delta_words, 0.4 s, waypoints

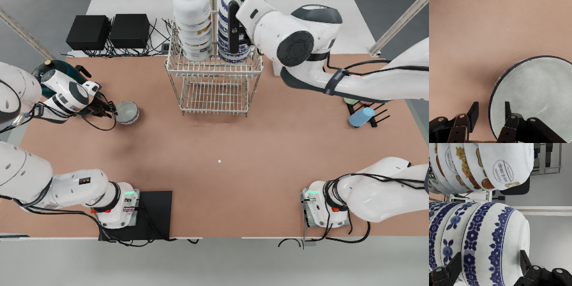R 95 382 626, -20 35 91, -8 -94 34, 77. L -624 867 515, 16 99 7, 92 -17 35, 39. Camera 936, -1 93 36, 100 2 0

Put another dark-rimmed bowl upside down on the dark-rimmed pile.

R left 1 tipaway 0 open 12 L right 0 tipright 1 close 39
